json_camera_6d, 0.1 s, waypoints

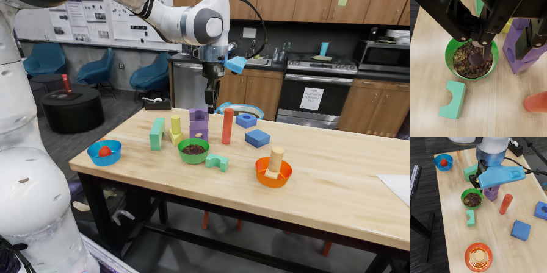R 25 -99 798, -2 88 47, 24 -45 86, 35. Camera 505, 2 -86 -50
{"arm": {"position": [0.025, -0.099, 0.798], "rotation": [-0.971, -0.126, 0.204, 0.239, -0.451, 0.860], "gripper": 0.035}}

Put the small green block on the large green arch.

{"arm": {"position": [0.031, -0.069, 0.775], "rotation": [-0.973, -0.130, 0.191, 0.230, -0.488, 0.842], "gripper": 0.035}}
